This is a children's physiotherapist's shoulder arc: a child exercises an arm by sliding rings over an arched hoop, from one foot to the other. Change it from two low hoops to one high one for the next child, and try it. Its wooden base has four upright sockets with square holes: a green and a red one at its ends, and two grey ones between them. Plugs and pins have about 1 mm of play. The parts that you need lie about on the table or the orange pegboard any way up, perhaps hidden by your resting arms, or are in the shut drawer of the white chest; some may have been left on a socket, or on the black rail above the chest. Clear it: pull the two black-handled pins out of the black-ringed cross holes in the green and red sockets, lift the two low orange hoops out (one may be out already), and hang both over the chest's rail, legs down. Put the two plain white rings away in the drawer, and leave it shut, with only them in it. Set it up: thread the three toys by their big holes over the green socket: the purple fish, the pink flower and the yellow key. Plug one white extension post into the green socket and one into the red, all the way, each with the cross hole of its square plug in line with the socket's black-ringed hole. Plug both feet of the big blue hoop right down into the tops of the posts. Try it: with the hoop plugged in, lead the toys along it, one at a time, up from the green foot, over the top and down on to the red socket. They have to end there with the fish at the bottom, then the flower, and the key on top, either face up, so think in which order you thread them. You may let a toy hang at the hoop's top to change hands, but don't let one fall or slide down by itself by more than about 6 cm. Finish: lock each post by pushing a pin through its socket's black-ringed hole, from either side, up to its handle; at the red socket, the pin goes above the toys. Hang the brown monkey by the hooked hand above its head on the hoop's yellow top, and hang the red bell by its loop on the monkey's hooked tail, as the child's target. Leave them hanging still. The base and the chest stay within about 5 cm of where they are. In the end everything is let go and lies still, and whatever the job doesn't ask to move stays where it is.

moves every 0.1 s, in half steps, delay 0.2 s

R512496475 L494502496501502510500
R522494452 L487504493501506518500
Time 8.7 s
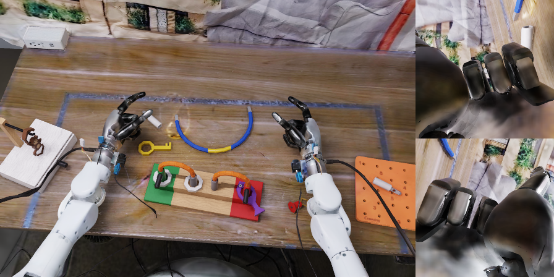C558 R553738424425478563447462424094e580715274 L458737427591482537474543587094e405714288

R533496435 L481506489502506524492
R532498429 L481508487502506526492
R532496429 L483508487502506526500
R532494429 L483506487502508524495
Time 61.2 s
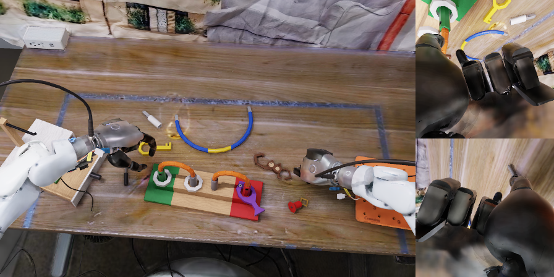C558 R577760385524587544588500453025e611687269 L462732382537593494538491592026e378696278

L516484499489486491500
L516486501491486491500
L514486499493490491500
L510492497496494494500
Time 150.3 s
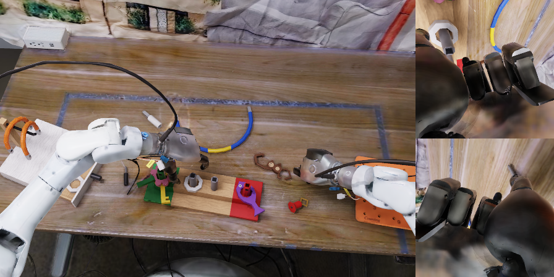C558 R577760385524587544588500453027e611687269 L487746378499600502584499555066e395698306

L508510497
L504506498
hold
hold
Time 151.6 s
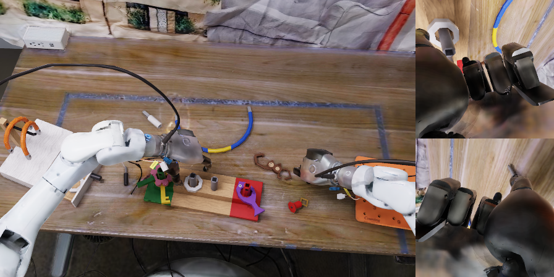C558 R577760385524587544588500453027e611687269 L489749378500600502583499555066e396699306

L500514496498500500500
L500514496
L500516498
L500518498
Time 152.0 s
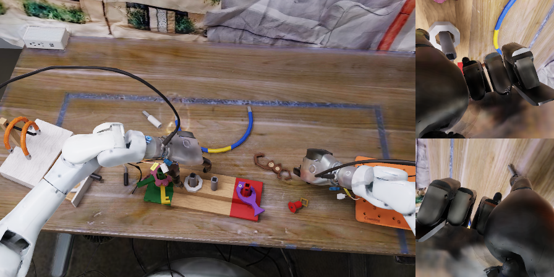C558 R577760385524587544588500453027e611687269 L489751378500600501583500556066e396700306

L500520496
L500518496
L500518496
L500514496
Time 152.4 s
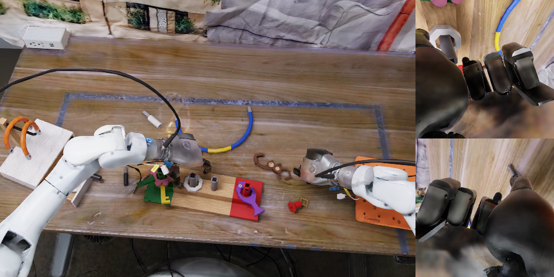C558 R577760385524587544588500453027e611687269 L489754378500600501583500555066e397700305

L500514496
L502516498
L500518498
L500516496
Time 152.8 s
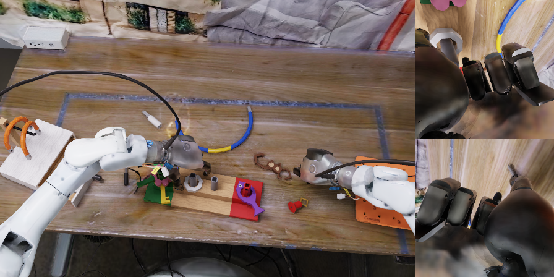C558 R577760385524587544588500453027e611687269 L489756378500600501583499556066e397701305

L500514496
L500514496
L500510496
L500506496
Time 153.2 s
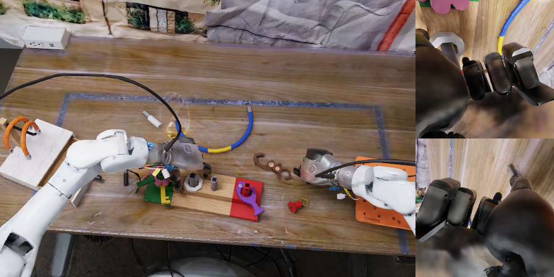C558 R577760385524587544588500453027e611687269 L489759378500600501583499555066e397701305

hold
hold
hold
L500500500498500498460
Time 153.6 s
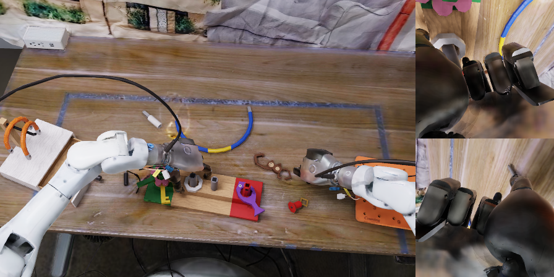C558 R577760385524587544588500453027e611687269 L489759378500600501583500555066e398701305

L500500500498500498460
L498502500500500500460
L496502500500500502460
L496502500500500502460
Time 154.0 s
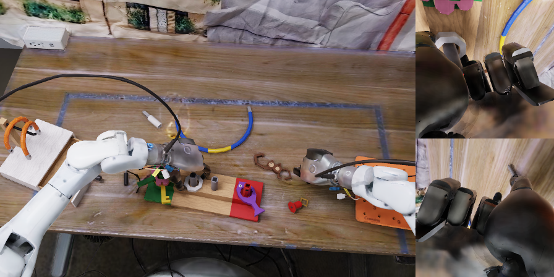C558 R577760385524587544588500453027e611687269 L489759378501600500583499555049e398701305

L498502500500500502460
hold
hold
hold
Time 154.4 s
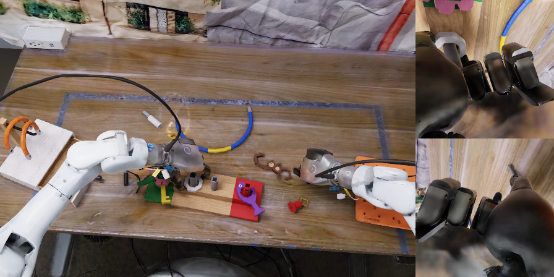C558 R577760385524587544588500453027e611687269 L489759378501600500583499555049e398701305

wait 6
L498482500
L498462500
L500436502
L505416508
L497414510504498498490
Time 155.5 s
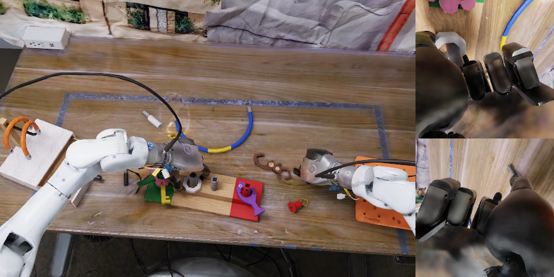C558 R577760385524587544588500453027e611687269 L488754377499600499583502555049e397700305

L491416511504496498490
L465438515502488498490
L443456519502480498490
L443476517502482498490
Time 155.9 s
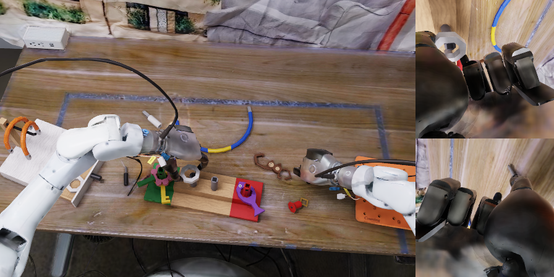C558 R577760385524587544588500453027e611687269 L486740378500600500581500558049e393697305

L445486512502482498490
L439490515500480498490
L429494518500476498490
L451494514502484498490
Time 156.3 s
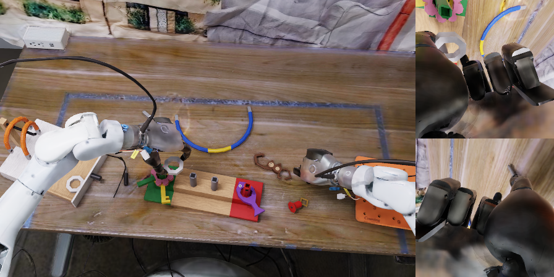C558 R577760385524587544588500453027e611687269 L473738381499600500572501569049e387695300

L451498512502484498490
L443500515502480498490
L427504518500476498490
L451500512500484498490
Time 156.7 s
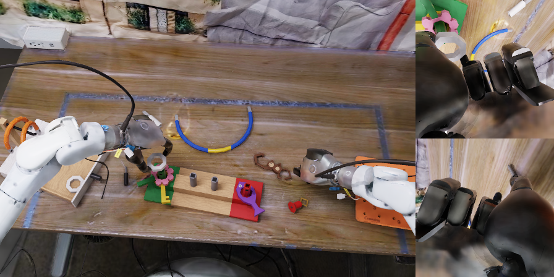C558 R577760385524587544588500453027e611687269 L461739384499600500562500578049e382694294

L451502514502484498490e478484476
L443506517502482498490e476482472
L429510518500478500490
L451506512500484498490
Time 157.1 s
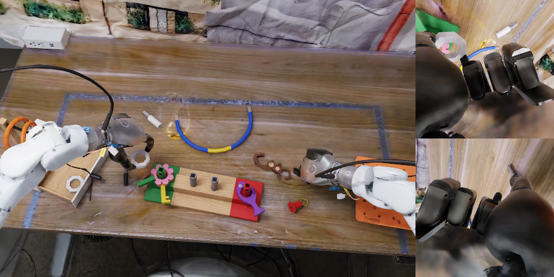C558 R577760385524587544588500453027e611687269 L450740387499600500552500586049e378691288

L451506512500484498490
L441510517502480498490
L429514520502476498490
L449510512500484498490
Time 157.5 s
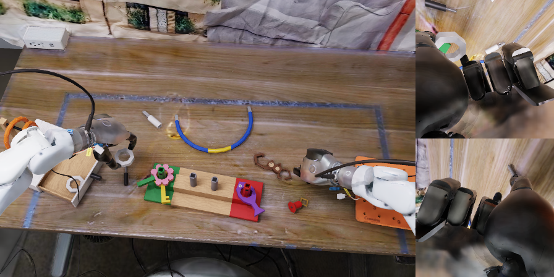C558 R577760385524587544588500453027e611687269 L439743390499600500540500592049e375690284

L449510512500484500490
L441514519502480500490
L431518520502478498490
L453512512500484498490
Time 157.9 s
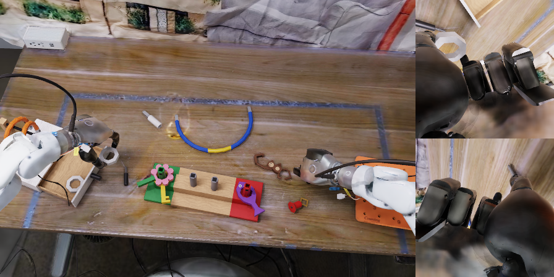C558 R577760385524587544588500453027e611687269 L427746393499600500528500596049e374690280

L453516512500484498490
L445522516502482498490
L433530517500478498490
L455518512500486498490
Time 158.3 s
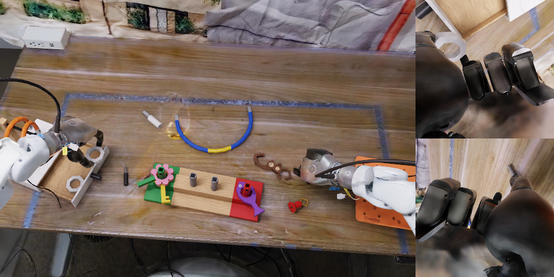C558 R577760385524587544588500453027e611687269 L416751395499600500516500599049e374690277

L459524511502486500490
L457530514502486500490
L459536509500486498490
L478520506500492498490
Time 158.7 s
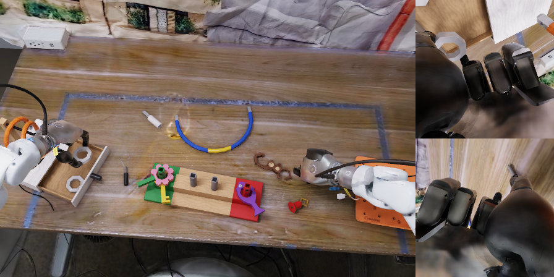C558 R577760385524587544588500453027e611687269 L406756398499600500506500600049e374692276

L492518505
L496522506
L496526504500498498490
L496522502
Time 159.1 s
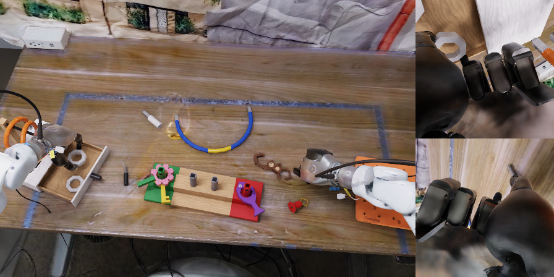C558 R577760385524587544588500453027e611687269 L403762398499600500502500600049e375693276

L500510504
L500506506
L502506506
L504510504
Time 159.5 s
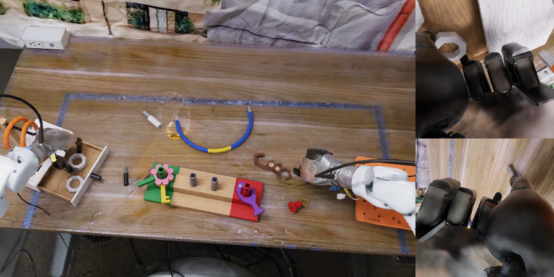C558 R577760385524587544588500453027e611687269 L402766398499600499501501600049e376694276

L504510504
L504510504
L502502504
L504498504
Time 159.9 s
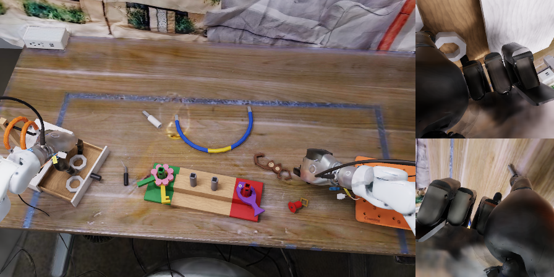C558 R577760385524587544588500453027e611687269 L402769398499600499501501600049e377695277

L504496504
L504496504
L504496504
L504496504
L502496502
L500496502
hold
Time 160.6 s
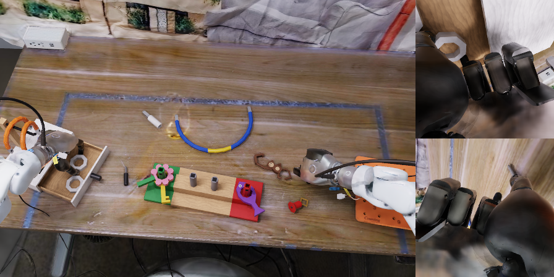C558 R577760385524587544588500453027e611687269 L402769399500600499501501600049e377695277

hold
hold
L500498502502498500516
L500498502502498500516
L500498500500500500515
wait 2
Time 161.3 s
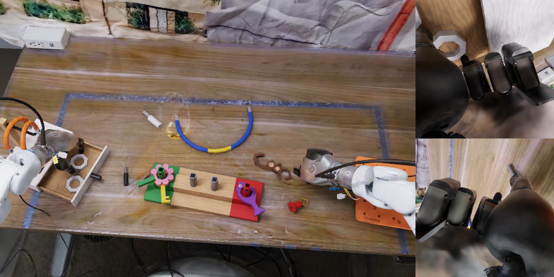C558 R577760385524587544588500453027e611687269 L402768399500600500501500600058e377695277

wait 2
L508484499
L518466499
L530446498500504504500
L535440491501508508500
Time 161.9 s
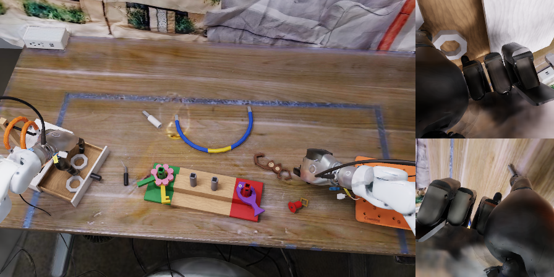C558 R577760385524587544588500453027e611687269 L404765399500600499501501600058e377694276

L541446483503514516490
L540458475504518524490
L542476469504522528488
L543488466504524528494
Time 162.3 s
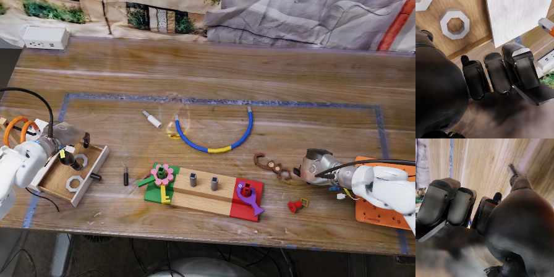C558 R577760385524587544588500453027e611687269 L410755396489599501509500600051e374692276

L545500462504524528494
L543504462504524528500
L530504474503516518500
L526510478503512514500
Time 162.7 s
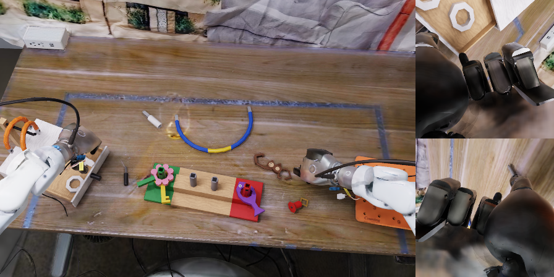C558 R577760385524587544588500453027e611687269 L417753390469595508525499597040e372689275

L520514480505510514500
L526516478503512514500
L521514482501510512500
L517512487501508508500
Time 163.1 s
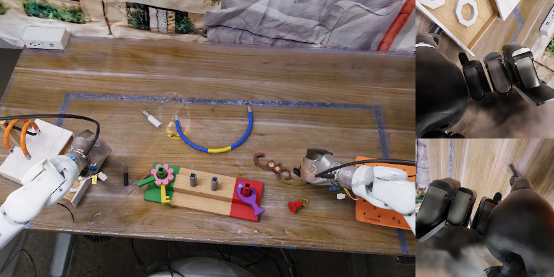C558 R577760385524587544588500453027e611687269 L421755387460591514532499595040e372688274

L513508491502506506500
L511510489502506506500
L513512489503506508500
L511512489502506506500
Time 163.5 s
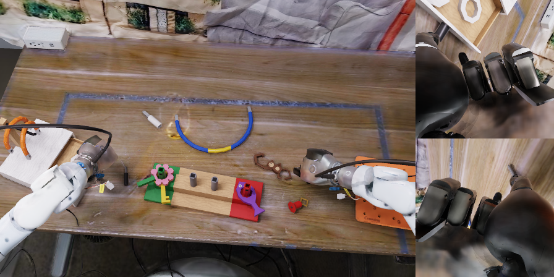C558 R577760385524587544588500453027e611687269 L423756385456588517536500593040e372689274

L511508491
L506504496
L502502498
hold
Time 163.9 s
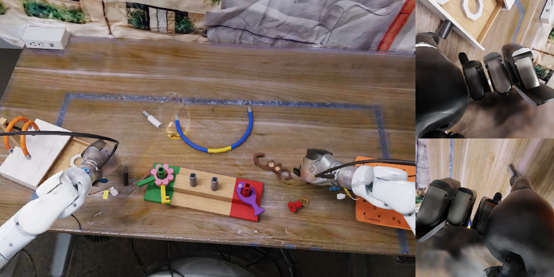C558 R577760385524587544588500453027e611687269 L424758384454587519539500592040e372689274

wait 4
L494514500
L488528501
L482534501
L484532501
L486524501
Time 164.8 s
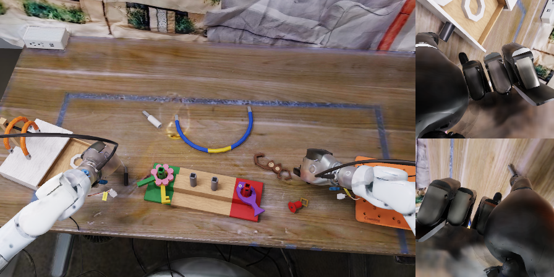C558 R577760385524587544588500453027e611687269 L423761385454587520539499592040e372689273

L490520499
L492516499
L494516500
L492516501
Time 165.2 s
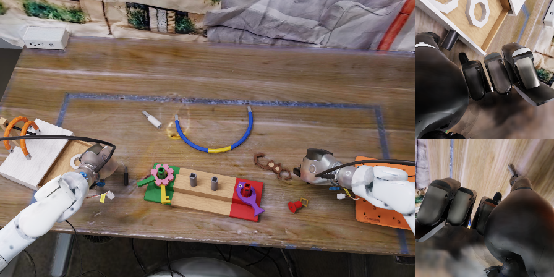C558 R577760385524587544588500453027e611687269 L421765385454587520539499592040e373690273

L492516503
L494512502
L498506500500500502461
L500502502500500500461
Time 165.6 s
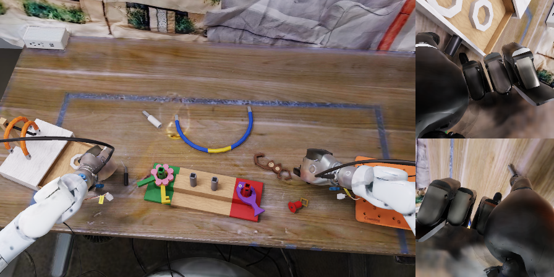C558 R577760385524587544588500453027e611687269 L419768385454587519539500592040e373690273

L500500502500500500491
L500498502500500500490
L500498502500500500490
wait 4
L479500512
L455500520
L432500528
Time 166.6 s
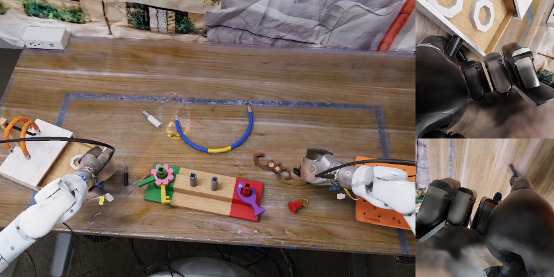C558 R577760385524587544588500453027e611687269 L419768385454587519539500592013e373690273

L426500530
L434500525
L442502523
L447502520
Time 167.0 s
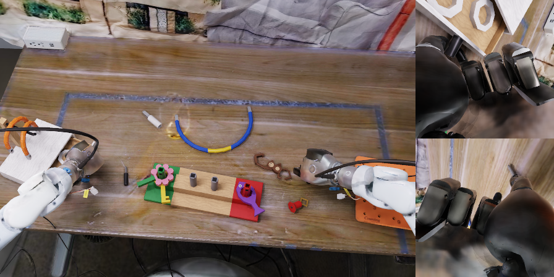C558 R577760385524587544588500453027e611687269 L407768391455587520539500592013e371686274

L453502518
L461502513
L476502506
L480502506e504510498
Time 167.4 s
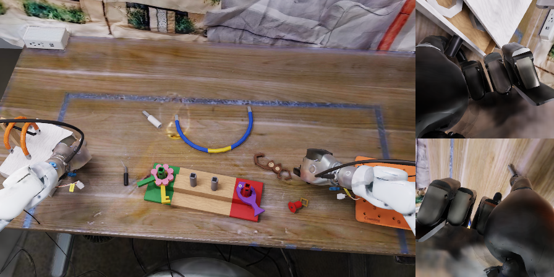C558 R577760385524587544588500453027e611687269 L399768394454587520539500592013e370685276

L480502506e506512498
L478502506
L480502506
L482502503
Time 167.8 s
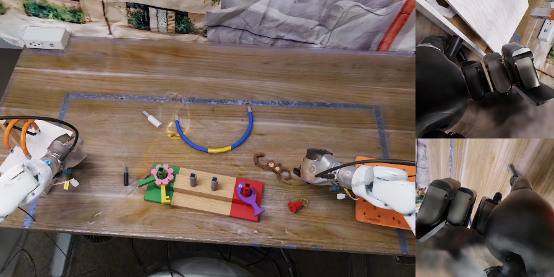C558 R577760385524587544588500453027e611687269 L396768396454587520539500592013e371685276

L482502503
L482502503
L486502501
L490502501
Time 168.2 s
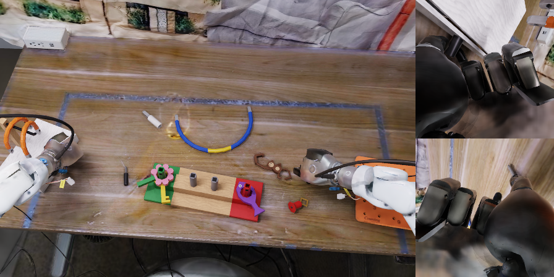C558 R577760385524587544588500453027e611687269 L394768397455587520539499592013e371685276

L492502499
L492502499
L492502499
L492502501
L492502501
L494502498
L494502498
L494502498
L494502498
L494502498
L494502498
L496502500
L496502500
hold
L496502498
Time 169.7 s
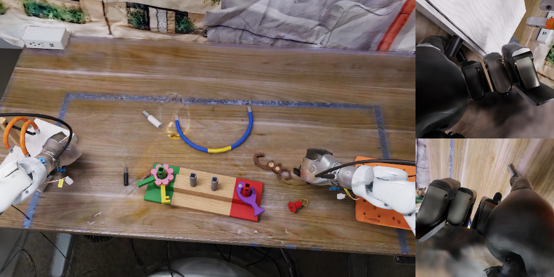C558 R577760385524587544588500453027e612686269 L393768397455587520539500592013e370685276

R482490501504490500500 L496502498500500500526
R464480501508482499500 L496500500500500500526
R444470497510472499500 L502482498500500500518
R435466493510468499500 L518460497
R452476496508476499500 L520460498
R453476492508476499500 L518460499
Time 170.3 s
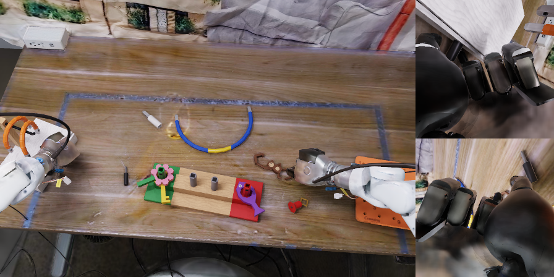C558 R568755385516584552595502468027e612685269 L392766396454587519538500592033e370683276

R444472482508470499500 L520458494e499502488
R453474486506476500500 L518462499e503510490
R454476482506474500496 L516480501
R446474474508468499500 L510494501
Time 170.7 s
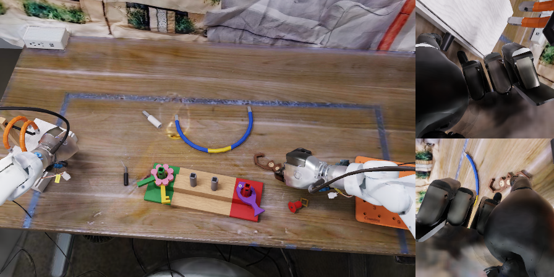C558 R558750382506581558599503485027e613682270 L394758396454586519539500592033e369682275

R456480479506476500500 L510500497
R460484473504476498500 L510500497
R453482460504468498500 L510498499
R459484469502474500500 L510498499e506514498
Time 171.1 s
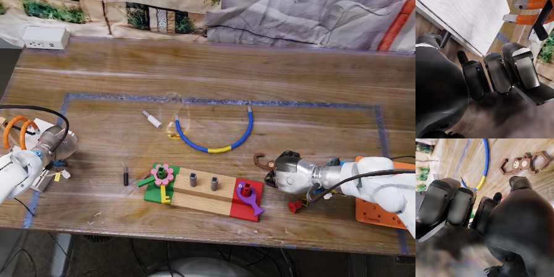C558 R550746378496579562600502503026e614680271 L394758396454586519538500592033e369683274

R463490465502474498500 L510498499e506514496
R460494455504468498500 L512498501
R465494463502476500500 L508496501
R475508468500480498500 L508498501
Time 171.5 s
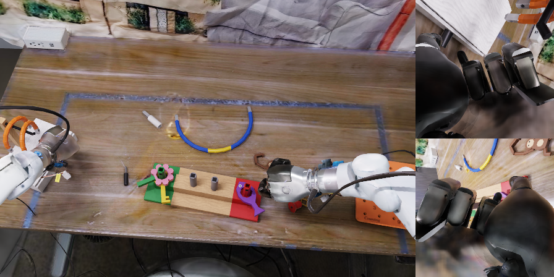C558 R542743370484577561597501524026e615678272 L394758395454586519539500592033e370684274

R479516466502480496500 L508498499
R477518464500480498500 L508498499
R481514467500482500500 L508498501
R489508483500490500500 L510498499
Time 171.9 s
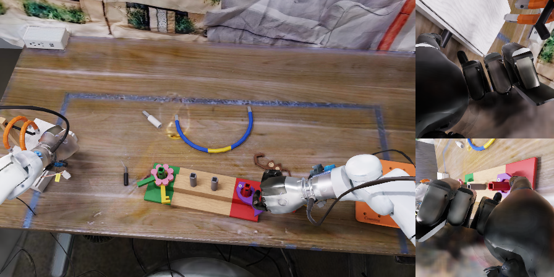C558 R538745363477577559593499537026e615677272 L394758396454586520539500592033e370684274

R493508487500494500500 L510500499
R493510487500492498500 L510500499
R493512485500492498500 L510498499
R493510487500492500500 L510498499
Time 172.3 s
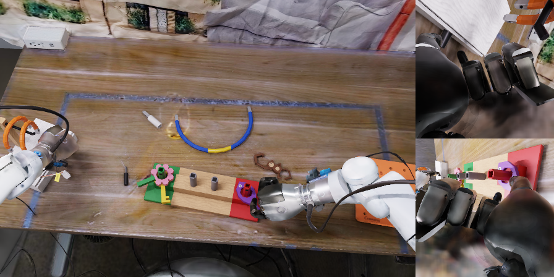C558 R536747360474577558590499543026e615677272 L394758396454586519538500592033e370684274

R491508487500492500500 L510498499
R493508487498494500500e502488506 L510498499
R493508489498494500500e505486508 L510498499
R499506492 L508500499
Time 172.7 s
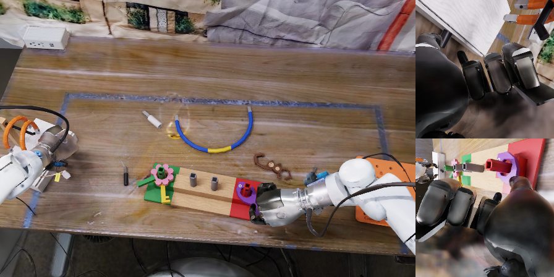C558 R534749357471578556588499548026e615677273 L394757396454586520539500592033e370684274

R500504498 L504500500
hold
hold
hold
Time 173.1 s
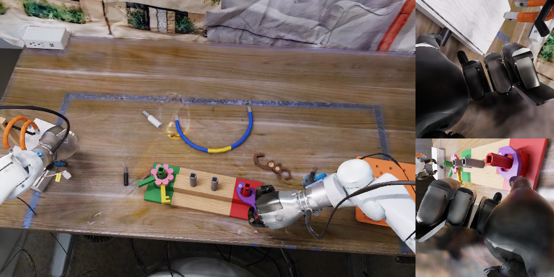C558 R534749357470578555587499549026e615676274 L395757396454587520539500592033e370684274

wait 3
R500506500
R498510502
R496514504
R496514504
R498510504
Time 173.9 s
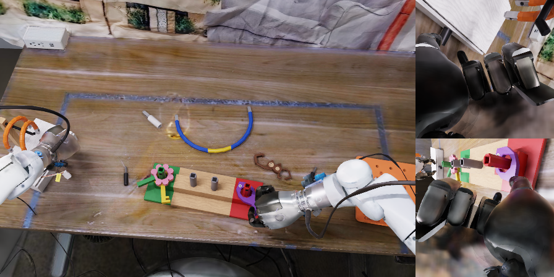C558 R534751357470578555587499549026e615677274 L395757395454587520539500592033e370684274

R498510502498502500500
R496512504e501494510
R496514504e501492512
R498514504
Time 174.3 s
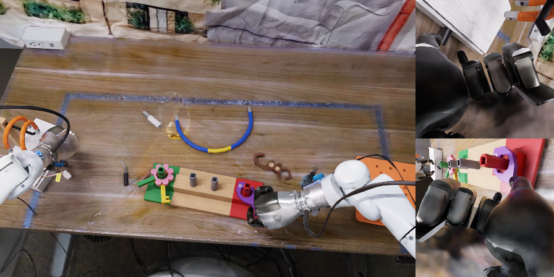C558 R533753358470578555587499549026e614678275 L395757395454587520539500592033e370684274

R500514504
R498514506
R498510504
R496508502
